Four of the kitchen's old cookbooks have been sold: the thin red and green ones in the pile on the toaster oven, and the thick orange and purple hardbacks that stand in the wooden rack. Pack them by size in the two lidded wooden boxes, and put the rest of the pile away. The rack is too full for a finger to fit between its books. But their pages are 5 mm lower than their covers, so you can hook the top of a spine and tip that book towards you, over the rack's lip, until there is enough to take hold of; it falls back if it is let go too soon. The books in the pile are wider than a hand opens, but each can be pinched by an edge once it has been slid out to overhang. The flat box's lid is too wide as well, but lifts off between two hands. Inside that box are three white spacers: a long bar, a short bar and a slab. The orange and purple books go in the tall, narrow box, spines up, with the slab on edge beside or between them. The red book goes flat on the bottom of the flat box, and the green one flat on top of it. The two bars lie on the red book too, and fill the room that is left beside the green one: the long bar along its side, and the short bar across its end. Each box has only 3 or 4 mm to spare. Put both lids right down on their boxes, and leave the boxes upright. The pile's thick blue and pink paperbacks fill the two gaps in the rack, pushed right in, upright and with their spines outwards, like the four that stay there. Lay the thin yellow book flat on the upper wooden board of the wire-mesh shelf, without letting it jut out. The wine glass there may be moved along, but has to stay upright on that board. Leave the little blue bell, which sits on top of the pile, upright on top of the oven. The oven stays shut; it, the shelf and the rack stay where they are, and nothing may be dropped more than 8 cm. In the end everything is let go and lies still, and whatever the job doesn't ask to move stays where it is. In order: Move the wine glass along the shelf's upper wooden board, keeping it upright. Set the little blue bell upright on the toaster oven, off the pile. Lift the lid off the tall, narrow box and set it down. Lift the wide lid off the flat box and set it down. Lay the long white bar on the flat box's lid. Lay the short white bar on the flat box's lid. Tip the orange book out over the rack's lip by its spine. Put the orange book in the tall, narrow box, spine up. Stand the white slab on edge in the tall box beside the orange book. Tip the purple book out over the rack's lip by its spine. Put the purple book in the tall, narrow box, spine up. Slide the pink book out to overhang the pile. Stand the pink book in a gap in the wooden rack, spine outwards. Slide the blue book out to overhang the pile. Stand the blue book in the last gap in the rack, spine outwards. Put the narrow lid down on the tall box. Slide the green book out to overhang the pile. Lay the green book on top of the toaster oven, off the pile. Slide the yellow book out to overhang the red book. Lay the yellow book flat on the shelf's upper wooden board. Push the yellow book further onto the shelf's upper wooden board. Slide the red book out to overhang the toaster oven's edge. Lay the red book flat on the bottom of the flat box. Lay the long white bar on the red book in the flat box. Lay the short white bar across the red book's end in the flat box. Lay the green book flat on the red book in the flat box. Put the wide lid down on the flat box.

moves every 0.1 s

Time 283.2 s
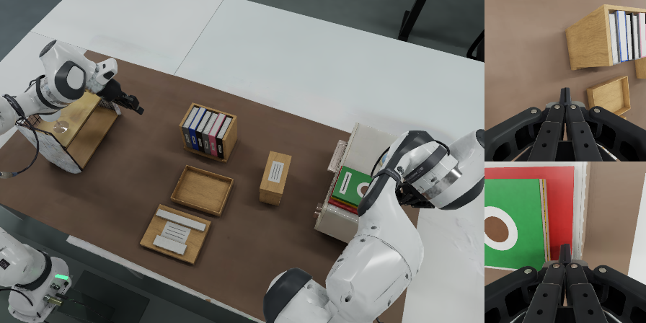C560 R602735349485599506589516458000e525666264 L403749446555584501575452454001e325664337

R498509495
R498506497
R497505498
R496505499
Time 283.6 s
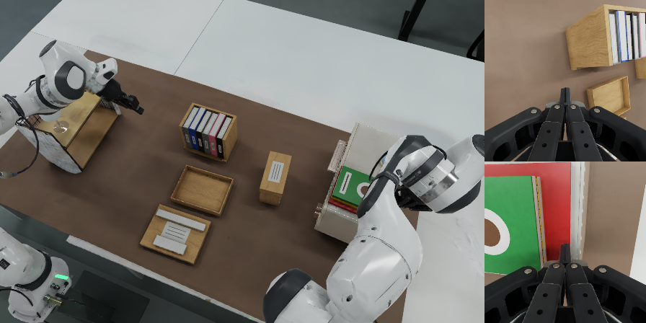C560 R602738349484599506589516458000e525665264 L403749446555584501575452454001e325664337

R496506500
R495506500
R495504501
R495501501
